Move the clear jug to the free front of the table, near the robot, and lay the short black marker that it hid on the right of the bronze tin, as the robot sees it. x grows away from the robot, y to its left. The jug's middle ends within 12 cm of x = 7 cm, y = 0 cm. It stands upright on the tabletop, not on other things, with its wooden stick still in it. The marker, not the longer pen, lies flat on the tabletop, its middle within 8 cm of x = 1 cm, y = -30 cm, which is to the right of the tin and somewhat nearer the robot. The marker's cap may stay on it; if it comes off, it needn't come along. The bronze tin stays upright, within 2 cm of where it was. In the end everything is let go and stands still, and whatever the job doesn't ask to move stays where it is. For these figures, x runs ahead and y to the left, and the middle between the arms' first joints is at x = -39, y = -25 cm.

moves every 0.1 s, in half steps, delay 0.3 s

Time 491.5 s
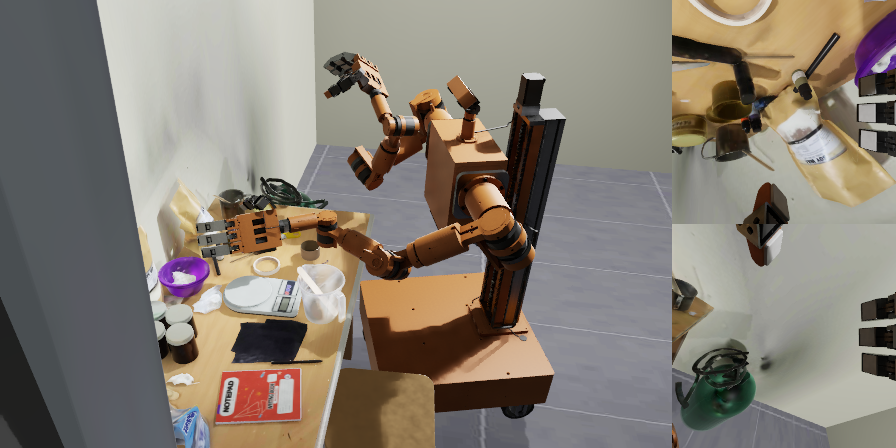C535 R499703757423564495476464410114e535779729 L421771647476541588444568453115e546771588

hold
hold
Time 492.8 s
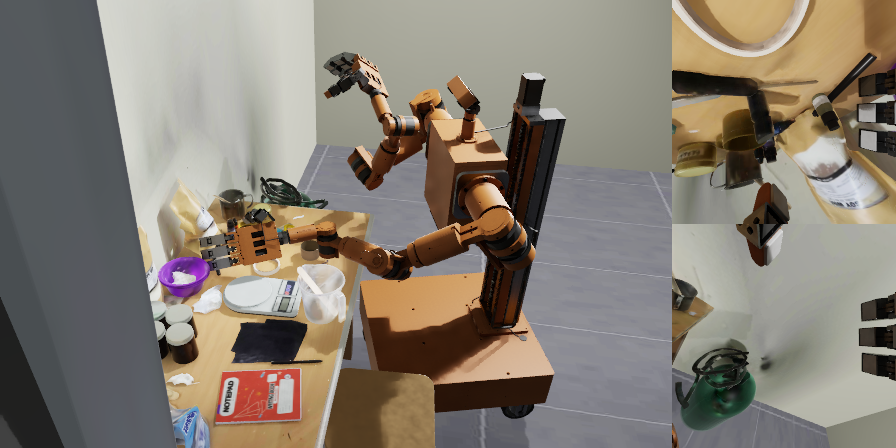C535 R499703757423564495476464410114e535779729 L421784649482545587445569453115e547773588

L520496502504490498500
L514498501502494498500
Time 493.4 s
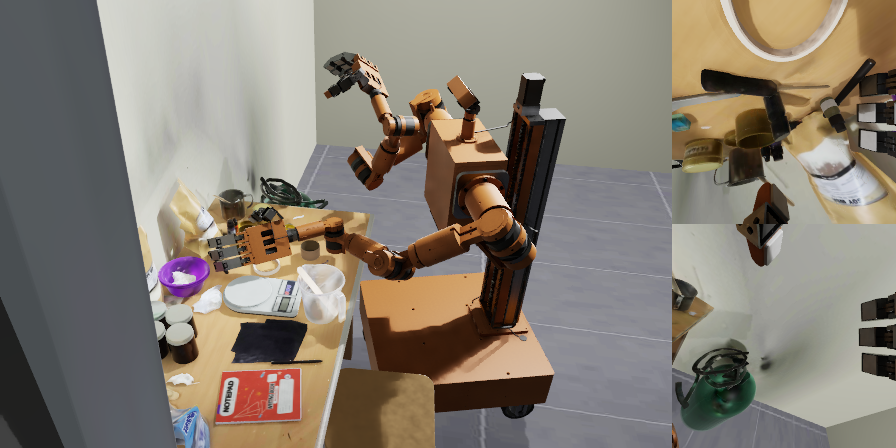C535 R499703757423564495476464410114e535779729 L426784651476543587449571451115e549775591

L504494500
L496488496
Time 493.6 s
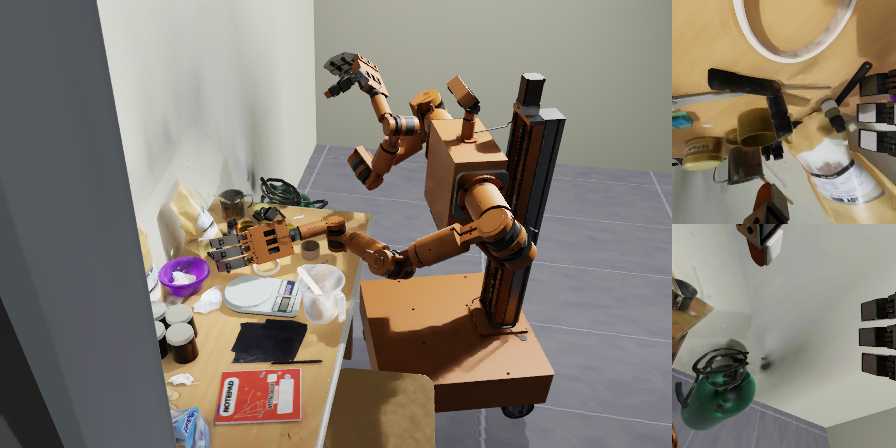C535 R499703757423564495476464410114e535779729 L427783651475542587450571451115e550775592

L496484496
L498482498
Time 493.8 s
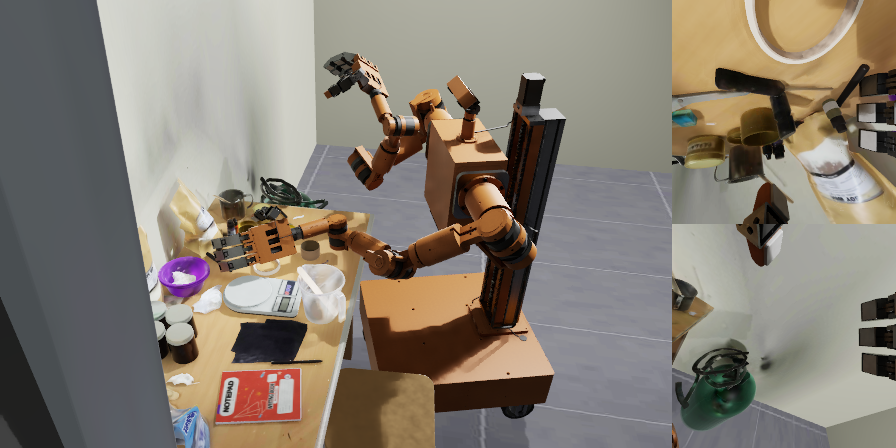C535 R499703757423564495476464410114e535779729 L429783651474542587451572451115e550775593

L500478498
L500478498
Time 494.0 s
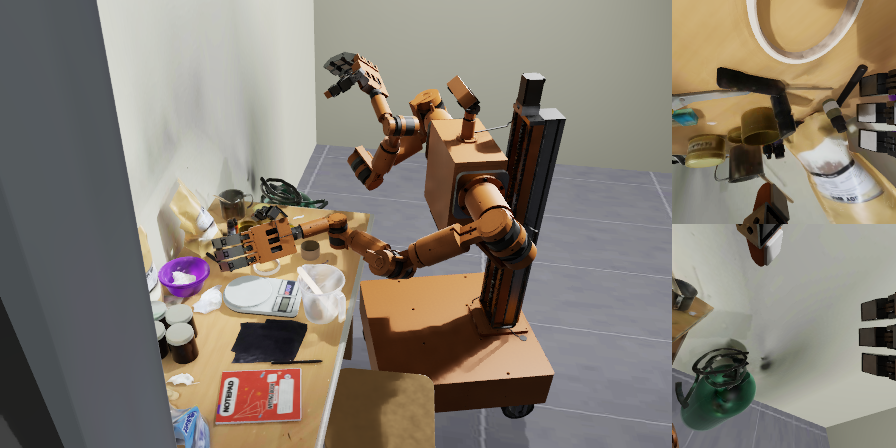C535 R499703757423564495476464410114e535779729 L428783651474542587451572451115e550775593

L500488500
hold
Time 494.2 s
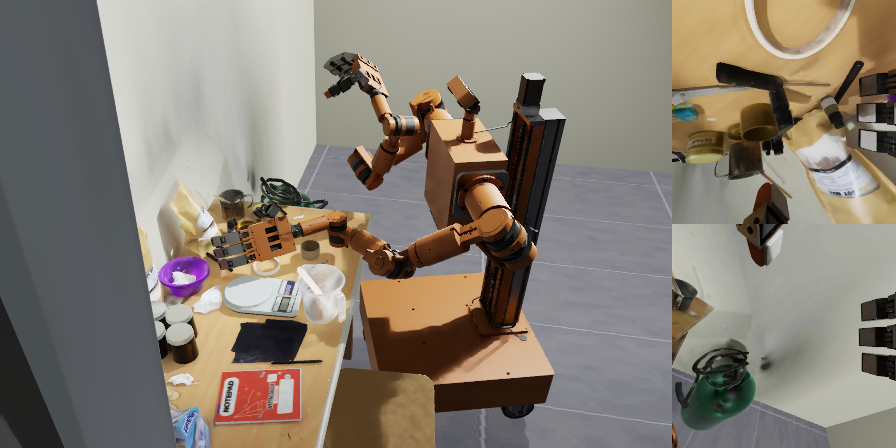C535 R499703757423564495476464410114e535779729 L428780651474542587451572451115e550775593

hold
hold
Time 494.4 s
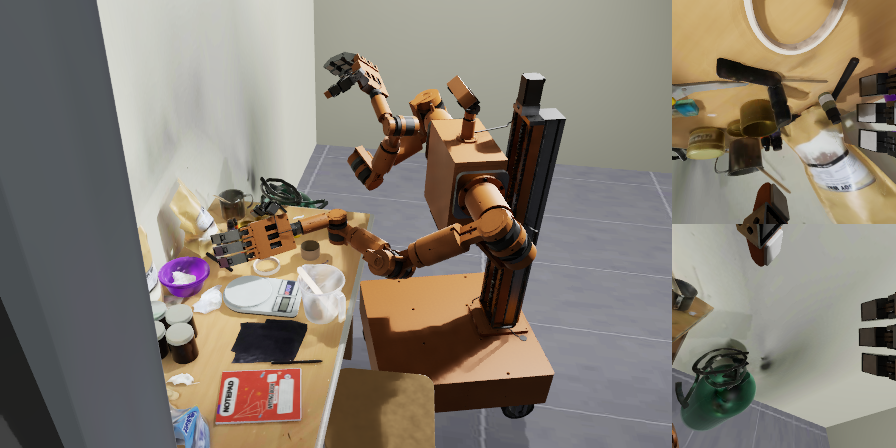C535 R499703757423564495476464410114e535779729 L428778651474542587451572451115e549775592

L501492494496500500460
L501484488492502499460
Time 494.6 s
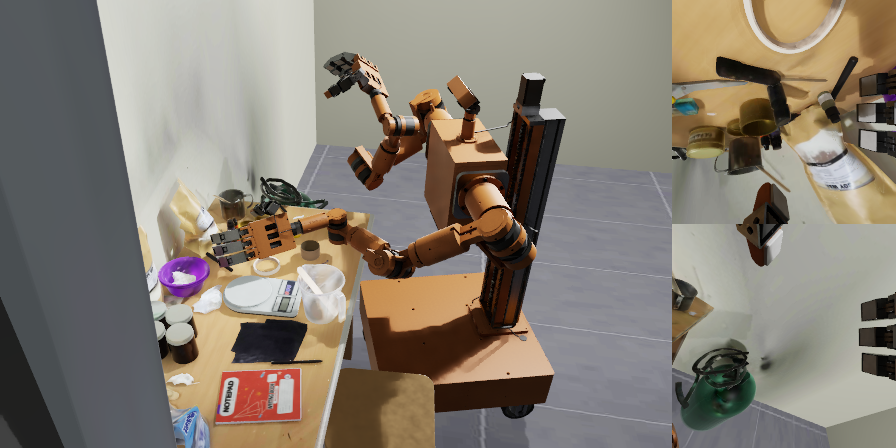C535 R499703757423564495476464410114e535779729 L428778651474542587451572451115e549775592

L501482486492502497464
L499482486492502497460
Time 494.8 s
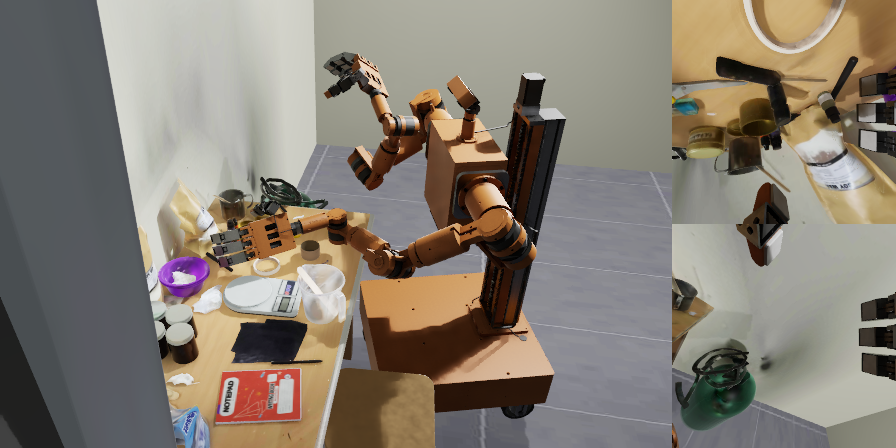C535 R499703757423564495476464410114e535779729 L428778650474543587452572450092e549775592

L499488494496502500506
L498496498
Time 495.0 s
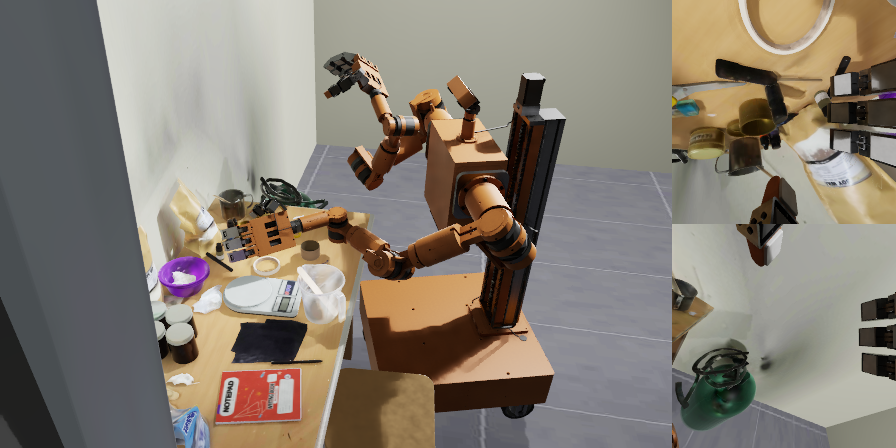C535 R499703757423564495476464410114e535779729 L428776649475545585451570448051e548774590

hold
hold
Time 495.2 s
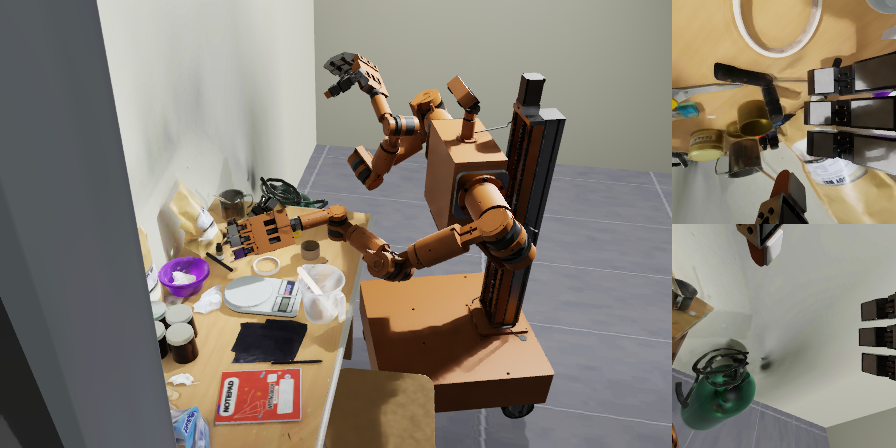C535 R499703757423564495476464410114e535779729 L428774648476548584452569447034e548774589

L498502500496500500500e500498502
L486510495482502498500e498494502
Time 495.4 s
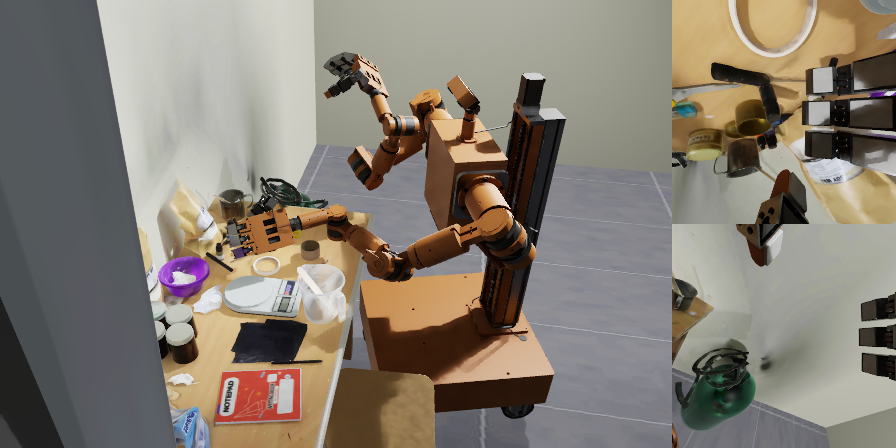C535 R499703757423564495476464410114e535779729 L428774648476548584451569447032e548774589

L475522491464508494500e494488503
L465530484452510493500e492484503
L460538474443512492500e489480505
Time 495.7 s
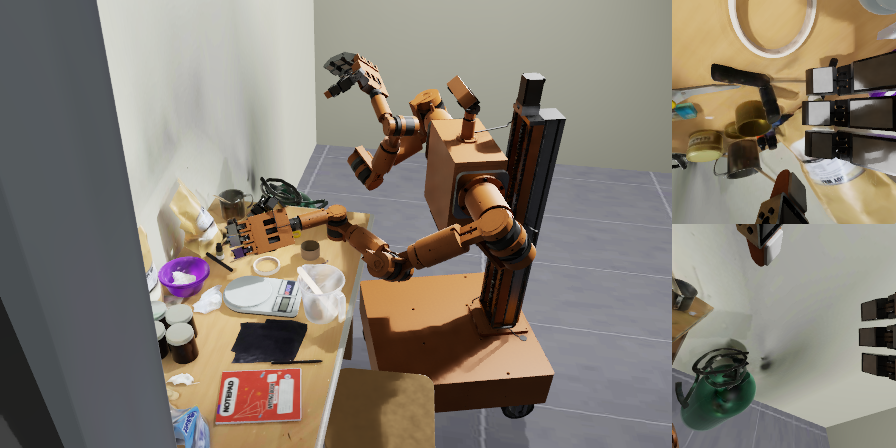C535 R499703757423564495476464410114e535779729 L428775648476551583452568445032e547774589

L459548466433512487500e489478507
L464552458431512485500e489474509
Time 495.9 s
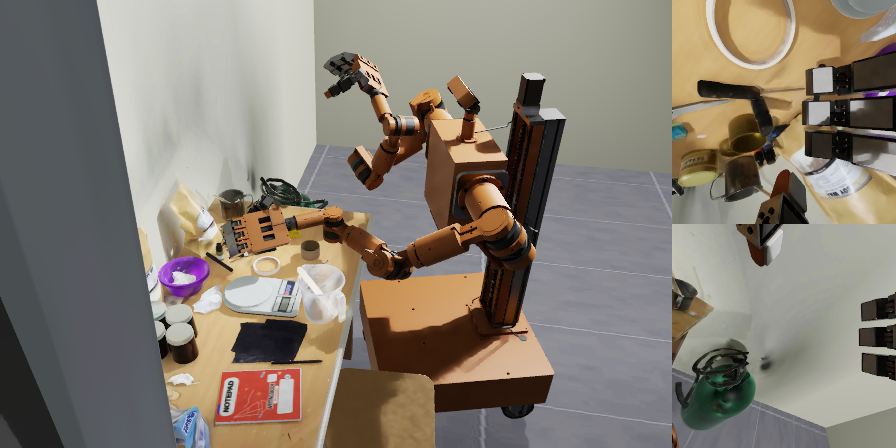C535 R499703757423564495476464410114e535779729 L425778646481564574451560436032e547772589

L469552453433514485500e489476505
L475550451437514485500e489478505
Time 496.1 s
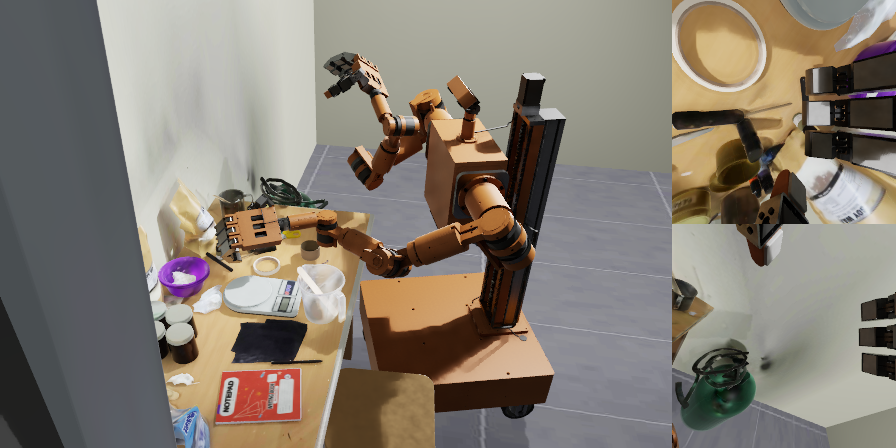C535 R499703757423564495476464410114e535779729 L420783643487581558450545426032e546770590

L482544456445512486500e491480505
L490532465459508488500e493484505
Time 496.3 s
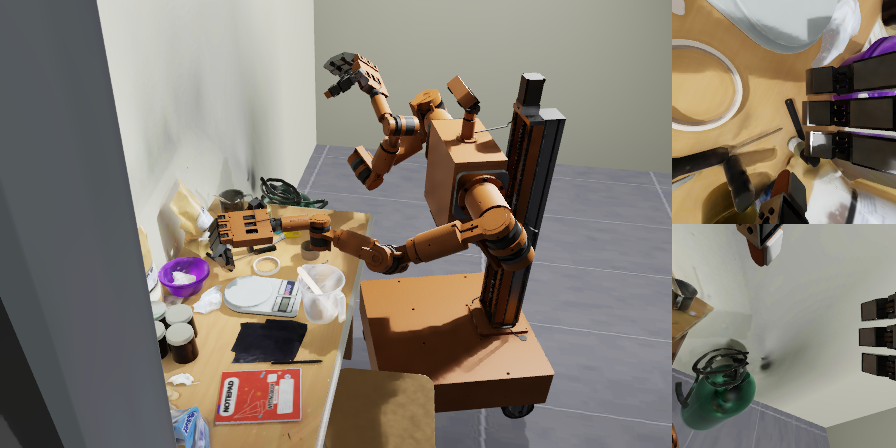C535 R499703757423564495476464410114e535779729 L417789638494594535449527419032e544768591

L494518479477506494500e498490504
L497506494492502497500e498498500
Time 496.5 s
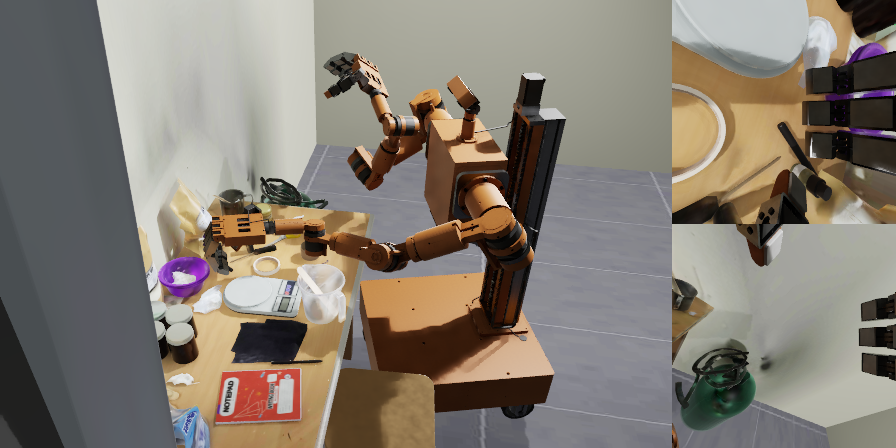C535 R499703757423564495476464410114e535779729 L414795633501599512445511417032e543765591

hold
hold
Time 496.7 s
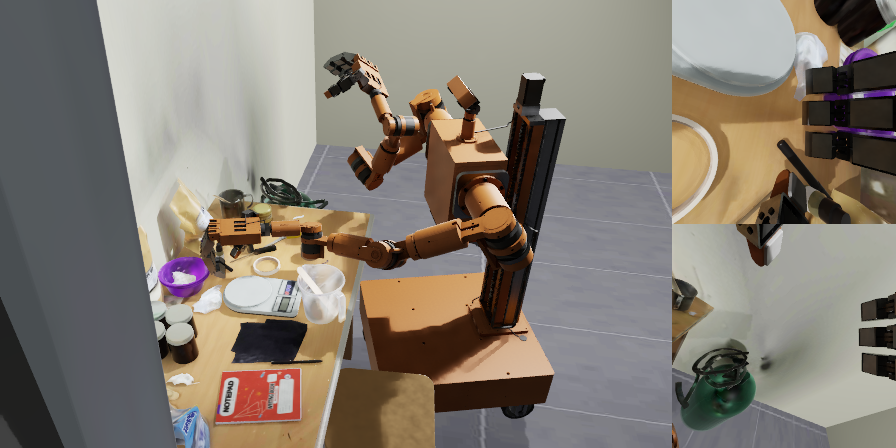C535 R499703757423564495476464410114e535779729 L413798629505600499443502418032e543764592

hold
hold
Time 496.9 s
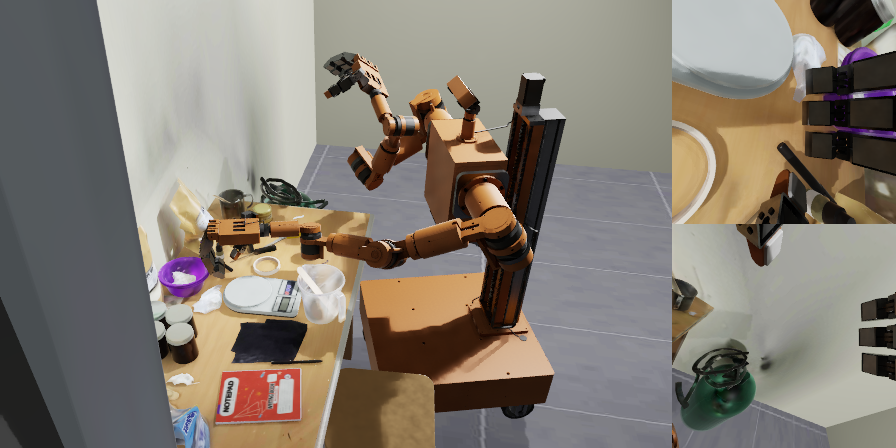C535 R499703757423564495476464410114e535779729 L413798629506600497443501418032e543764592

hold
L502508498498500500500
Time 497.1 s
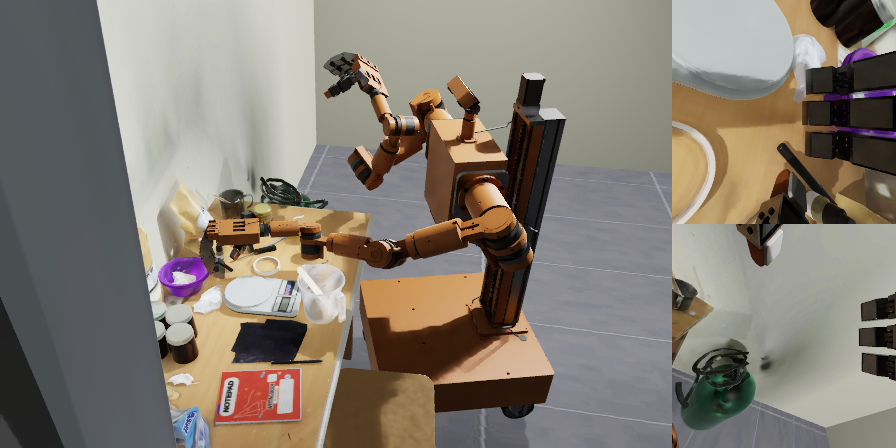C535 R499703757423564495476464410114e535779729 L413798629506600497443501418032e543763592

L503516494494500497500
L503520494494498497500
L502520496
L502520500
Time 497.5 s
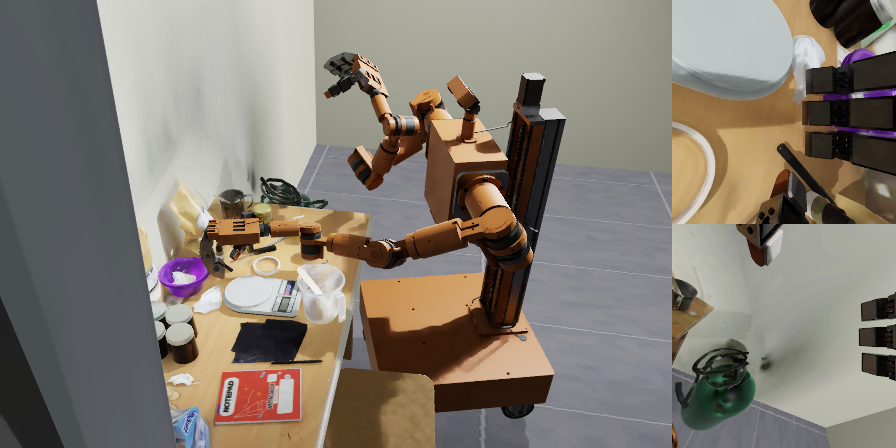C535 R499703757423564495476464410114e535779729 L413799628506600496443500418032e543763592

L500518500
L496516498500500498495
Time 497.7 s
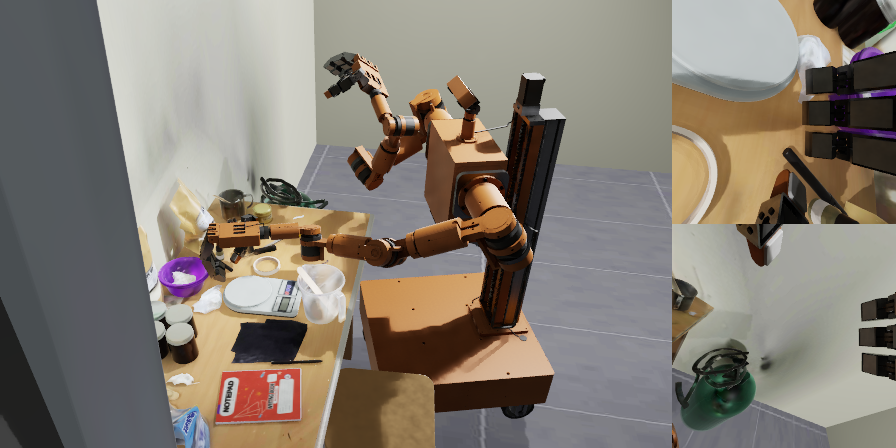C535 R499703757423564495476464410114e535779729 L414802628508600494444499417032e543763593

L494512495500500498495
L498508498e502502504
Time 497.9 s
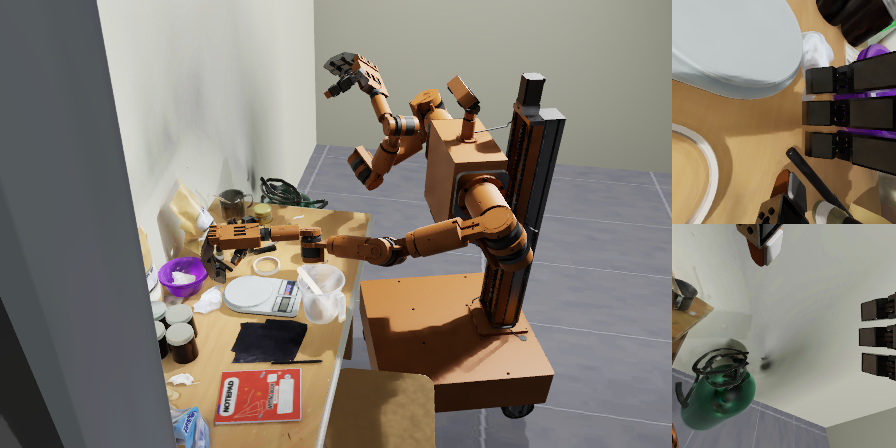C535 R499703757423564495476464410114e535779729 L414804628507600494444499417032e543762594

L500508500e504508502
L500510500498500500494
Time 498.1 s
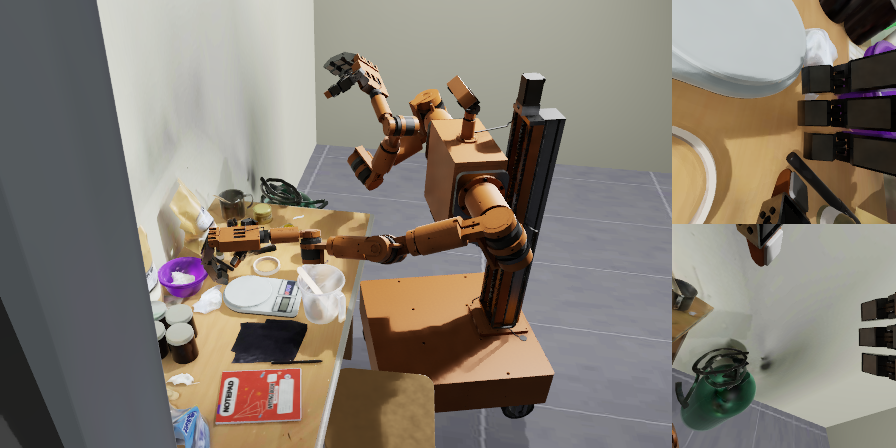C535 R499703757423564495476464410114e535779729 L413805627508600494444500417025e543761595

L500506500498500500495
hold
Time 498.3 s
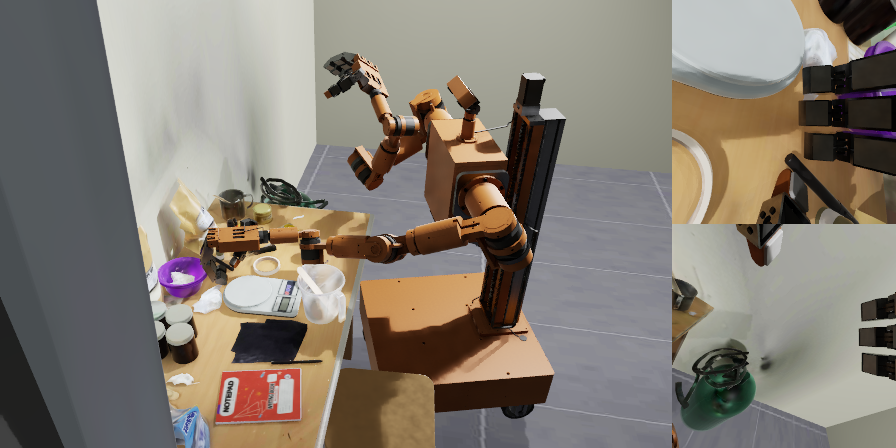C535 R499703757423564495476464410114e535779729 L413805627507600494444499417025e543761595

hold
L500502500500500500494
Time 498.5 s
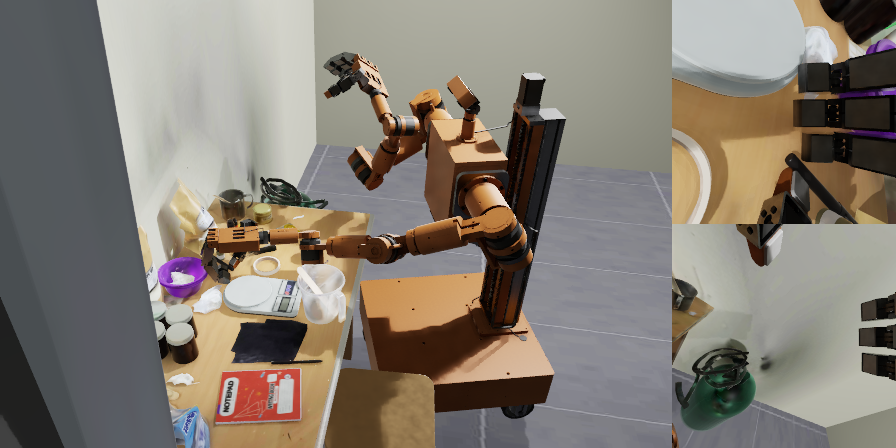C535 R499703757423564495476464410114e535779729 L413806627507600494444499417019e543761596

L500502500500500500494
L500498500e503514494
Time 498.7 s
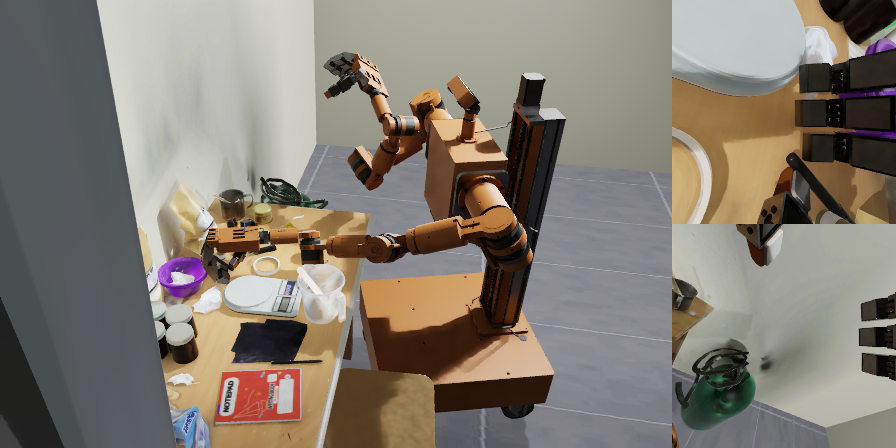C535 R499703757423564495476464410114e535779729 L413806627507600493444499417019e543760596

L500496500e503516494
L500498500
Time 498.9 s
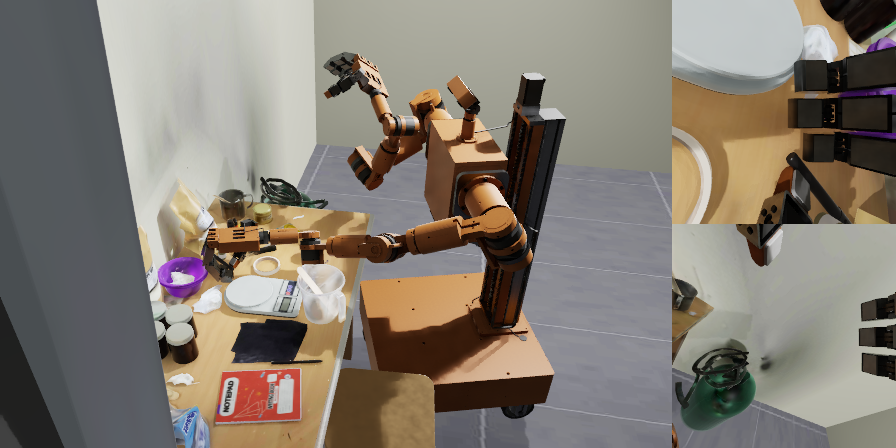C535 R499703757423564495476464410114e535779729 L413806628507600494444499417012e543760597

L500494500
L500494498e501510492
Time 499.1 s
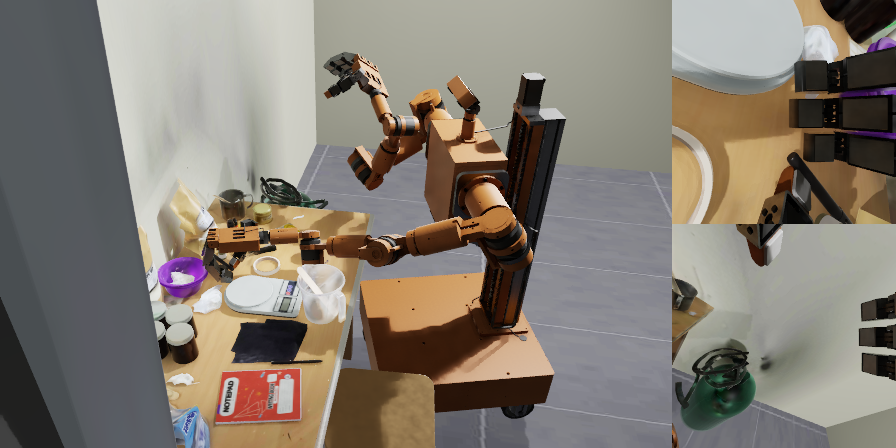C535 R499703757423564495476464410114e535779729 L413806628508599494444499417012e543761597

L498494498
L498492500
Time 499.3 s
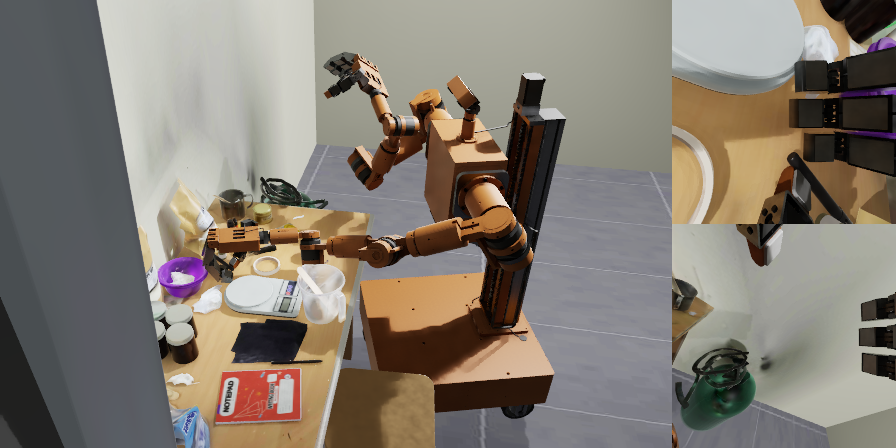C535 R499703757423564495476464410114e535779729 L413806628508599493444499417012e543762596

L498492498
L500486498e505520490
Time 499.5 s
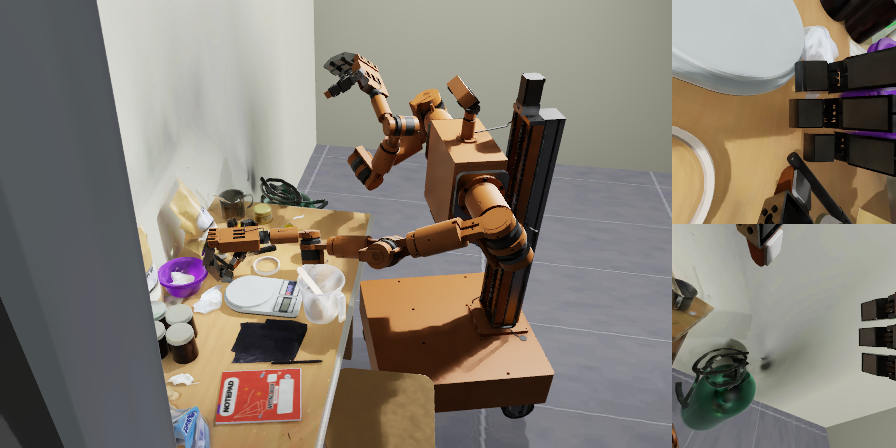C535 R499703757423564495476464410114e535779729 L413806627508599494444499417012e544762596

L502480498
L505478494
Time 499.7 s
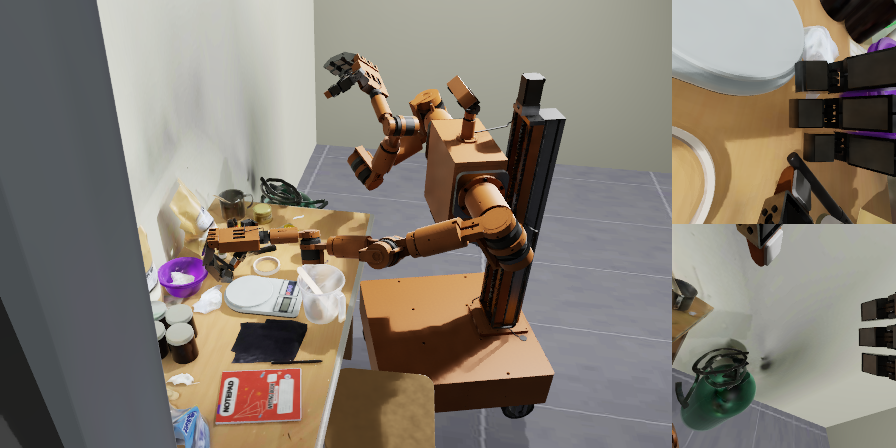C535 R499703757423564495476464410114e535779729 L413806628508599493444499417012e544763596

L505478492
L505480492
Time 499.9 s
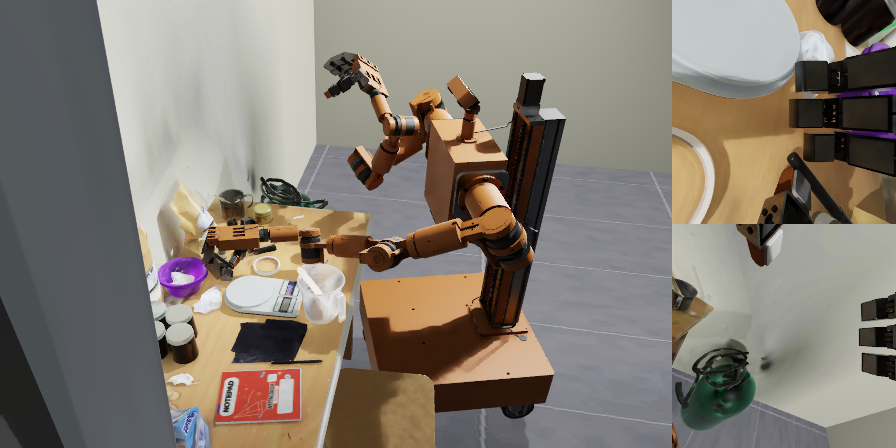C535 R499703757423564495476464410114e535779729 L413804627508599493444499417012e544764596

L505480490
L505478490
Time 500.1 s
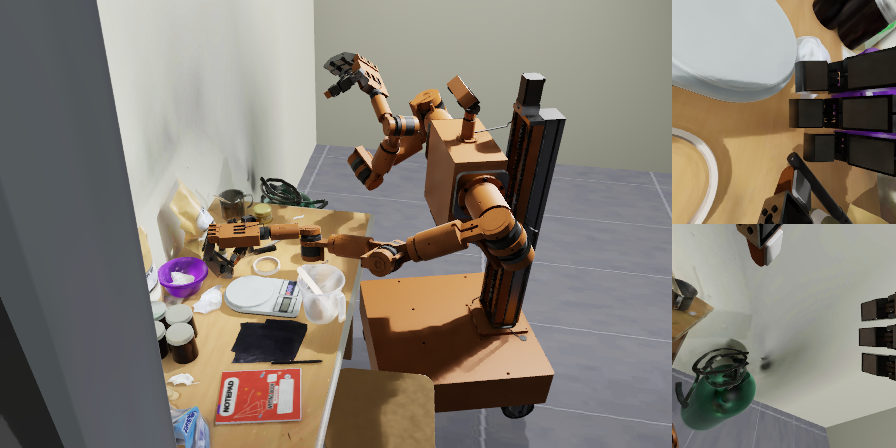C535 R499703757423564495476464410114e535779729 L414801627508599493444498417012e545766595

L505476488e502514484
L503476488e500510482
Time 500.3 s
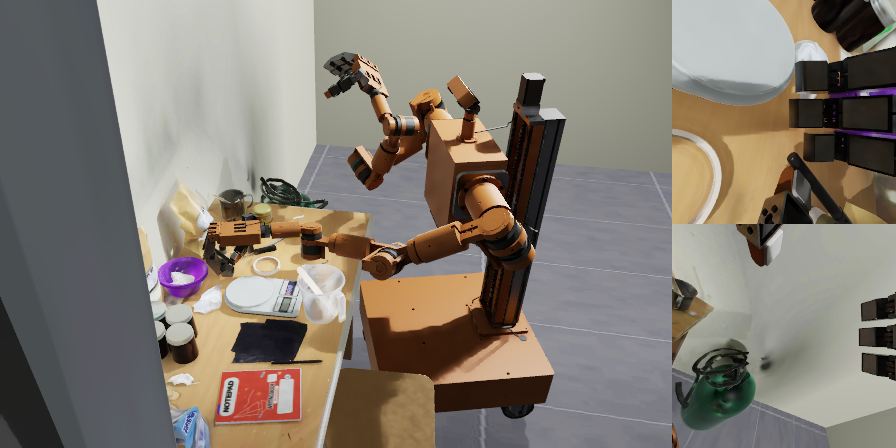C535 R499703757423564495476464410114e535779729 L415799627508599493443499418012e546768594

L501476488
L499476490
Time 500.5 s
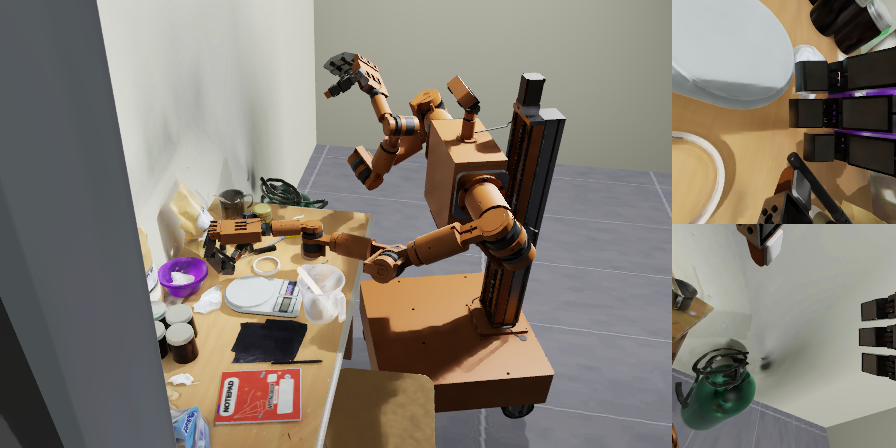C535 R499703757423564495476464410114e535779729 L416798627508599493443499418012e546770594

L499476492
L499474492
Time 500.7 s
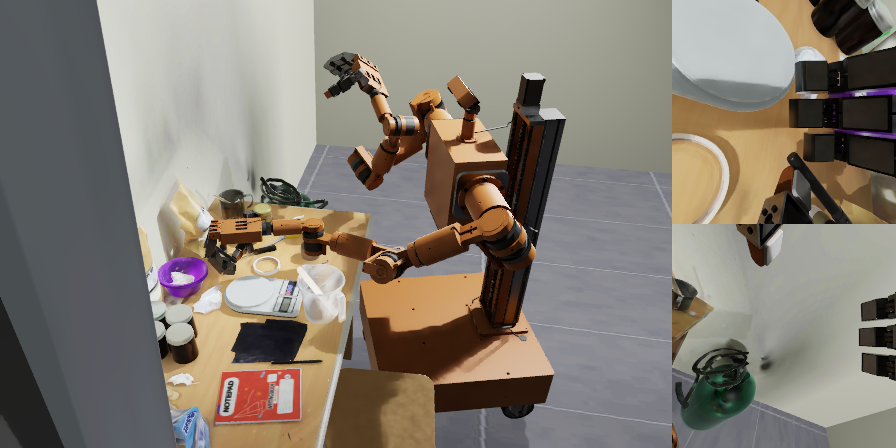C535 R499703757423564495476464410114e535779729 L416796626509599493443499418012e546770592

L497474490
L497484490e495496489
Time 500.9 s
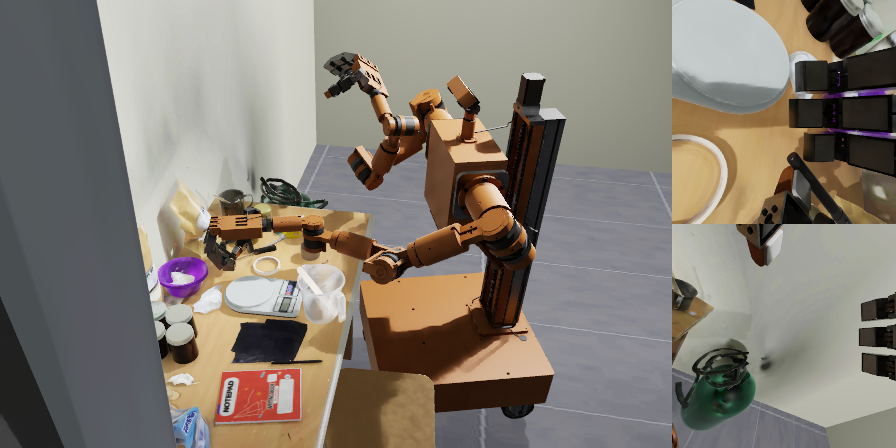C535 R499703757423564495476464410114e535779729 L416793626508599493443499418012e546770592

L497492492e495498489
L495492489
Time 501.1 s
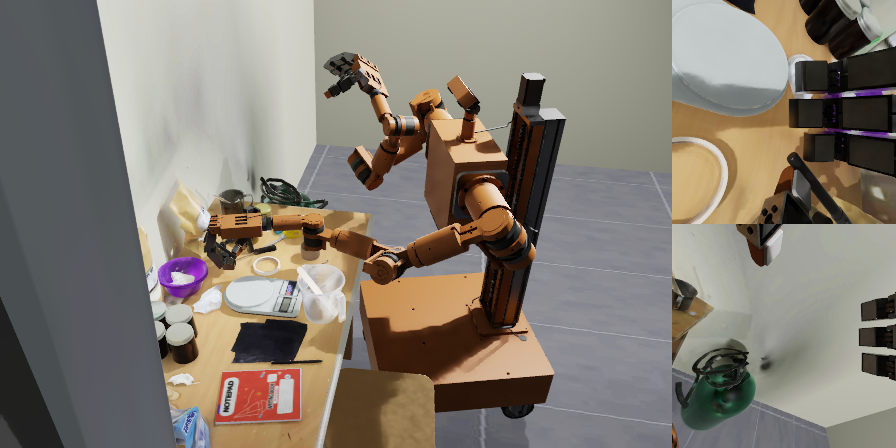C535 R499703757423564495476464410114e535779729 L417792626509599493443499418012e546770592

L497492490
L497494492
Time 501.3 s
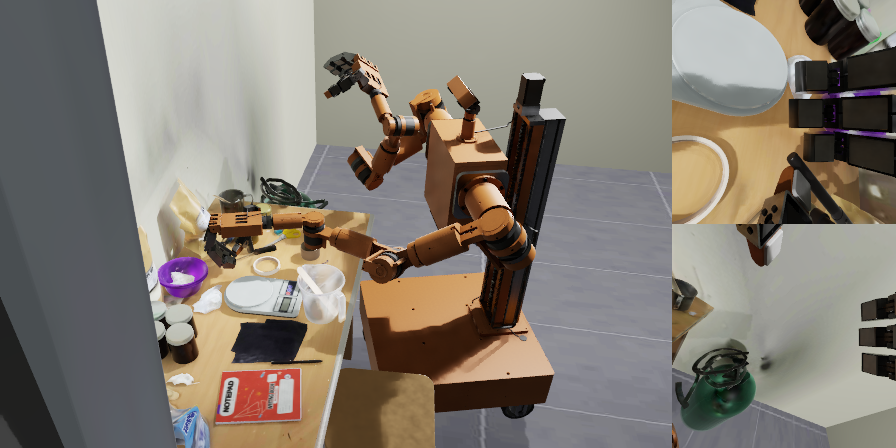C535 R499703757423564495476464410114e535779729 L417791627509599493443499418012e545770592

L497494492
L499496494
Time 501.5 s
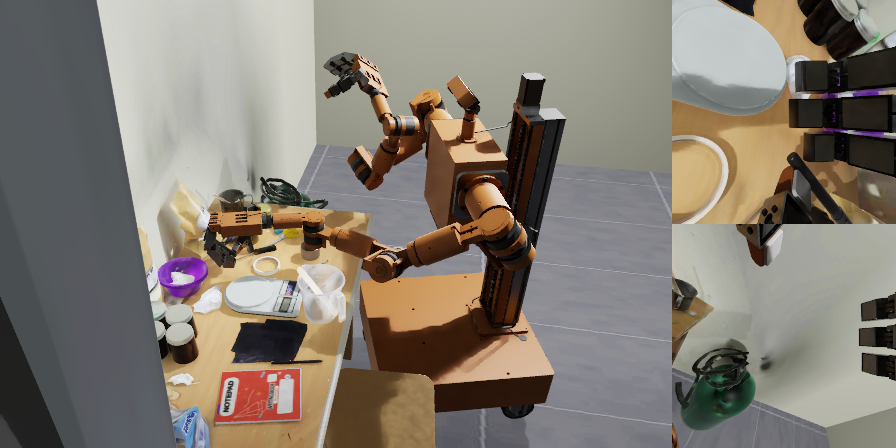C535 R499703757423564495476464410114e535779729 L417791627509599493443499418012e545769592

L498498496
hold
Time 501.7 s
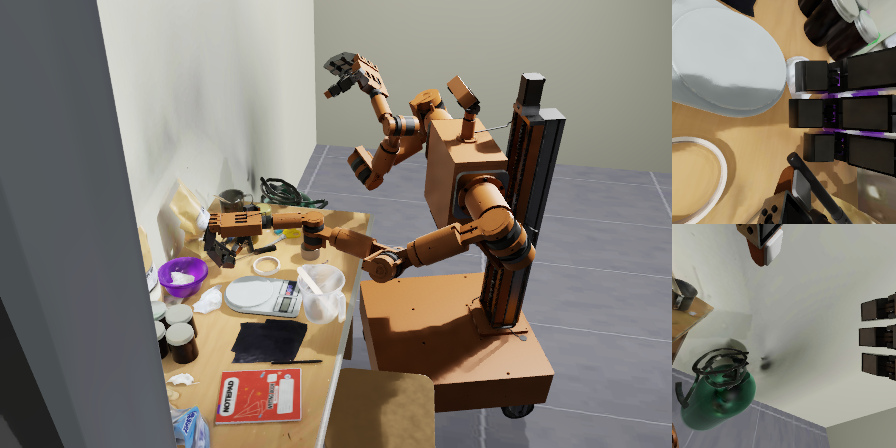C535 R499703757423564495476464410114e535779729 L416790626508599493443499418012e545769592

hold
hold
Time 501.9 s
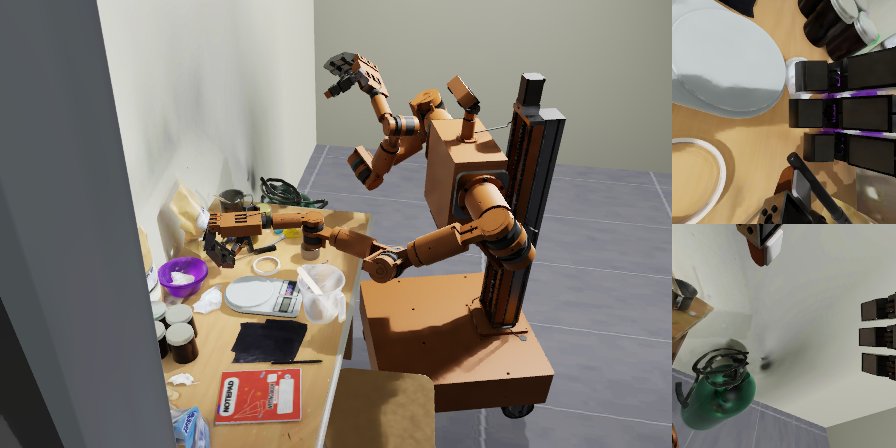C535 R499703757423564495476464410114e535779729 L416790626508599493444499417012e545769592

hold
L499496506500506502500e499504492
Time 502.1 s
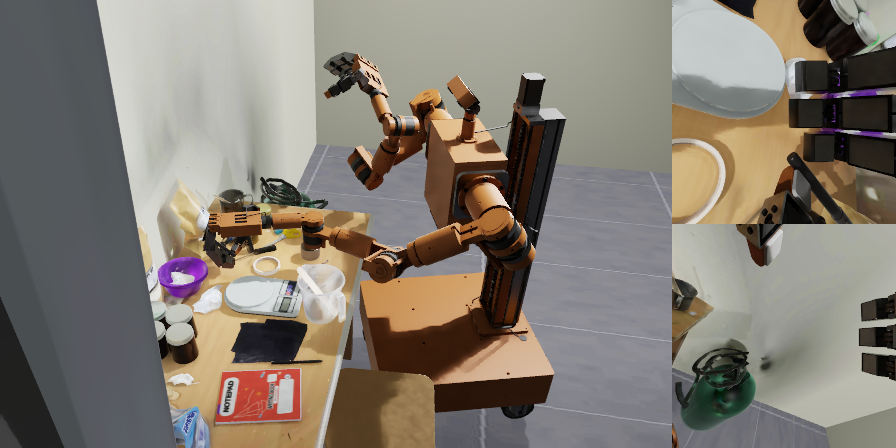C535 R499703757423564495476464410114e535779729 L416790625508599493444499417012e545769591

L498482524501518506500e497510474
L501468548499532510500e493510453
L518464574497548512500e493512433
L548470601495562510500e495514417
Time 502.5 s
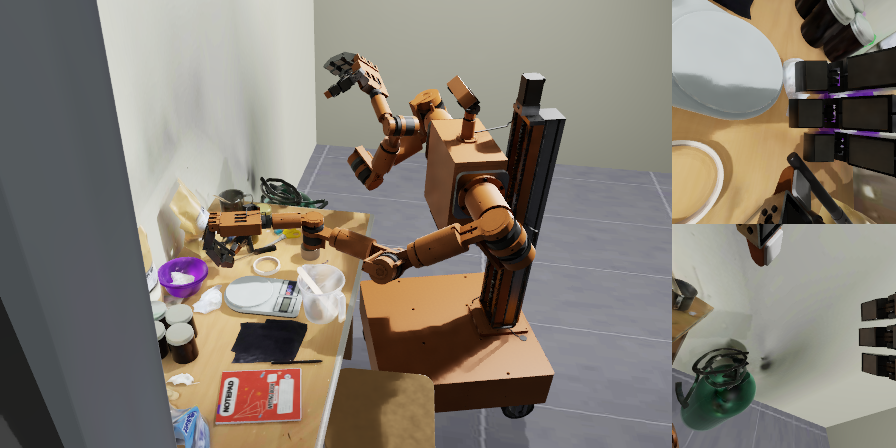C535 R499703757423564495476464410114e535779729 L416788626506600493441498419012e545770590

L590490620493572505500e496510405
L636520625494580501500e501506396
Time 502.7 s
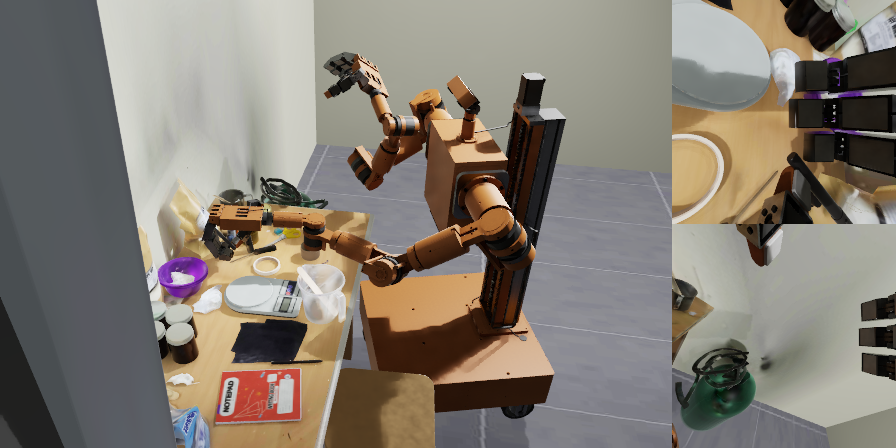C535 R499703757423564495476464410114e535779729 L417785633501600492430495429012e545772584

L679550613492584495500e507502392
L710568590491582489500e512498399
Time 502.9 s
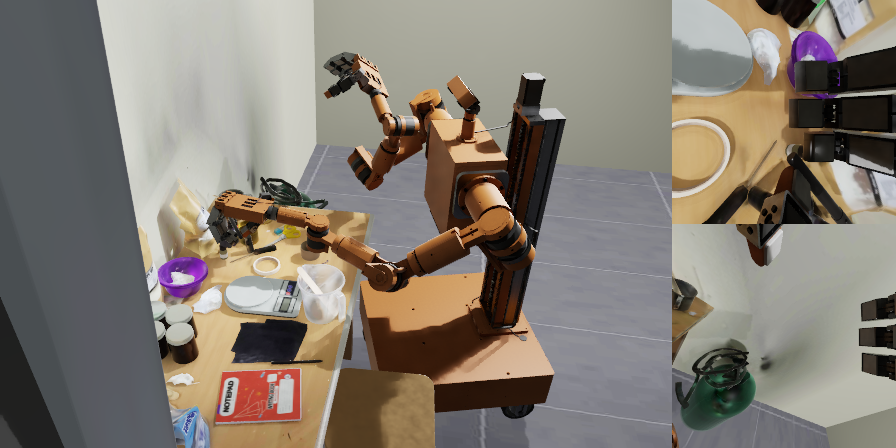C535 R499703757423564495476464410114e535779729 L424782645496599490415491448012e544773575

L719576559494574483500e515494409
L706568529496560481500e518494421
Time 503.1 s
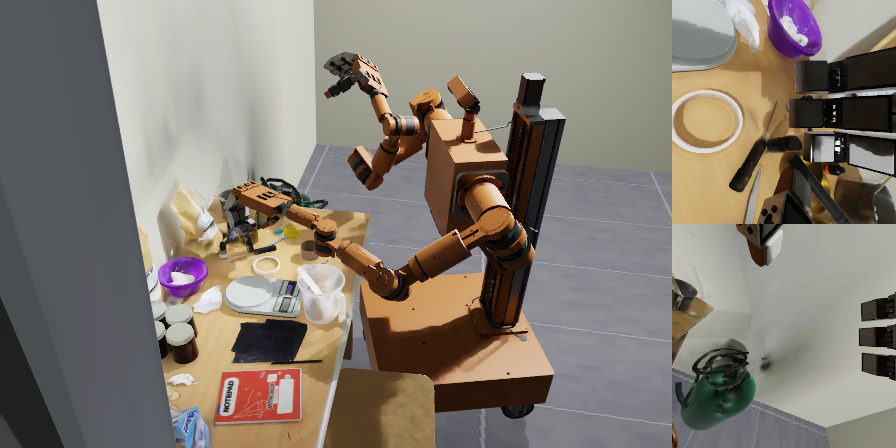C535 R499703757423564495476464410114e535779729 L440784658492599490403489477012e544773563

L664552509497546486500e514492441
L600530500499526488500e508494465
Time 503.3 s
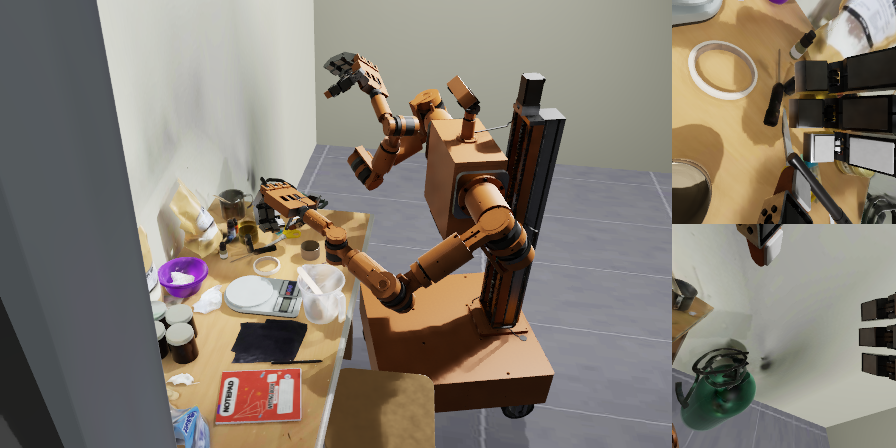C535 R499703757423564495476464410114e535779729 L464793668494599489400495508012e546773553

L538508500501508492500e503496488
hold
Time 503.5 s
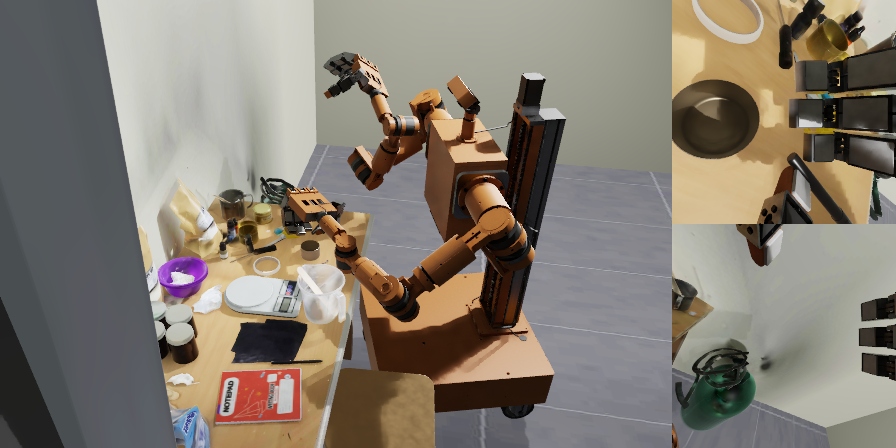C535 R499703757423564495476464410114e535779729 L485799670497599489404500529012e547773545

hold
hold
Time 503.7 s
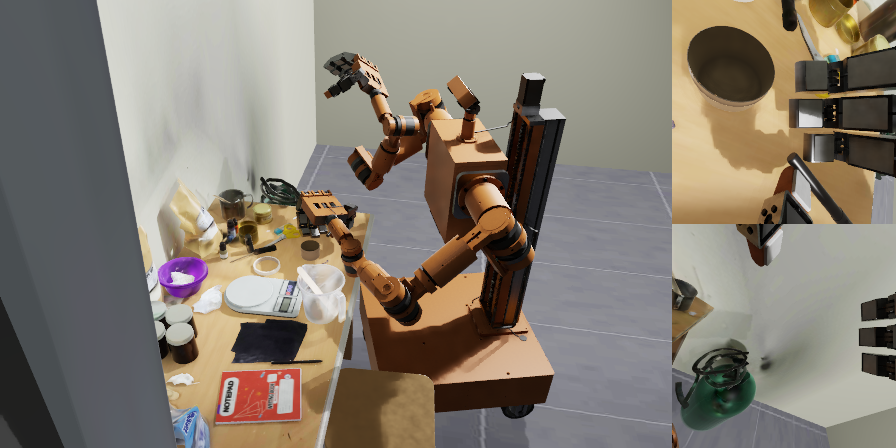C535 R499703757423564495476464410114e535779729 L494801671500599489407504536012e548772542

hold
L500506500
